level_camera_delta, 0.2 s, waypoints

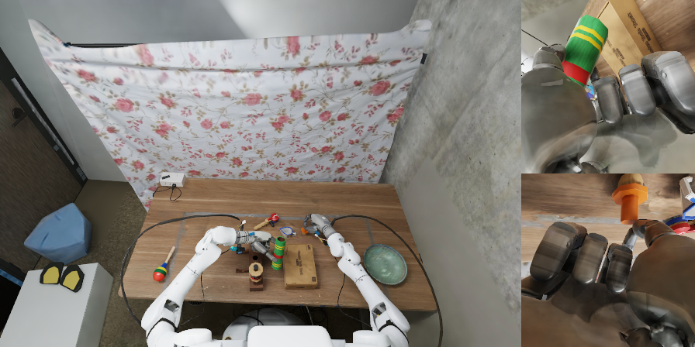R 234 1268 770, -49 85 21, -34 4 -94, 0, tips -47 -160 226, -48 -163 228, -29 -144 135, -8 -146 131, 11 -151 124. L 75 1119 519, 51 56 -66, 37 55 75, 34, tips -68 146 223, -72 195 225, -32 151 125, -12 153 123, 9 160 116. Camera 1332, 0 75 67, 100 0 0

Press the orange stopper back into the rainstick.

R499505492498500499500t500500500 L500500500500500500466t500499500i500500500
